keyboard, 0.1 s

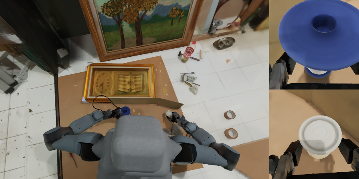R 342 1384 287, -42 72 55, 79 0 61, 62. L -84 1325 289, 75 62 24, 30 0 -95, 74. Camera 1446, 0 93 37, 100 0 0

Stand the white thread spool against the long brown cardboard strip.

R> x41 L> a15 f1 w6 q3 x41
